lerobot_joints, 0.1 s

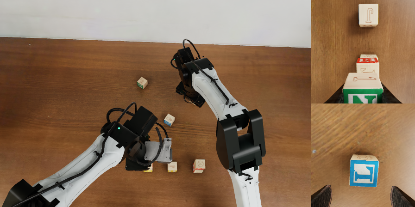R joints 21 138 119 -63 12 56, 478 -99 53, 18 -16 -97, -58 -81 3, 61. L joints -33 89 58 -50 12 54, 227 60 103, 2 -26 -96, -100 -5 -1, 30. Camera 37 26 906, 43 1 -90, 5 -100 1
{"right_j1.pos": 20.7, "right_j2.pos": 137.9, "right_j3.pos": 118.8, "right_j4.pos": -62.9, "right_j5.pos": 12.0, "right_j6.pos": 55.9, "right_grip.pos": 61, "left_j1.pos": -33.4, "left_j2.pos": 88.6, "left_j3.pos": 57.6, "left_j4.pos": -49.9, "left_j5.pos": 11.7, "left_j6.pos": 53.8, "left_grip.pos": 30}

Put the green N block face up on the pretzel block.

{"right_j1.pos": 19.6, "right_j2.pos": 140.6, "right_j3.pos": 117.9, "right_j4.pos": -58.9, "right_j5.pos": 12.2, "right_j6.pos": 56.9, "right_grip.pos": 60, "left_j1.pos": -35.0, "left_j2.pos": 90.6, "left_j3.pos": 54.4, "left_j4.pos": -45.6, "left_j5.pos": 10.5, "left_j6.pos": 50.4, "left_grip.pos": 18}
